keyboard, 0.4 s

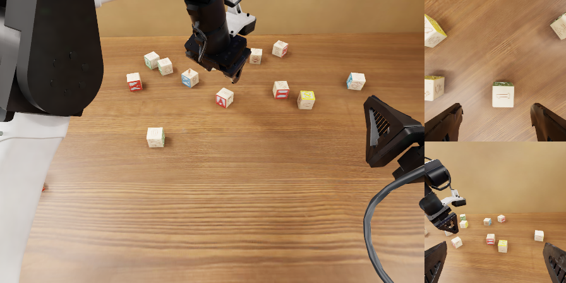R 239 232 239, -15 -1 99, 98 9 15, 91. L 21 356 471, 20 94 29, 81 2 -59, 61. Camera 442, 0 79 62, 100 1 0

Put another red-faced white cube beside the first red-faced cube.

L> r2
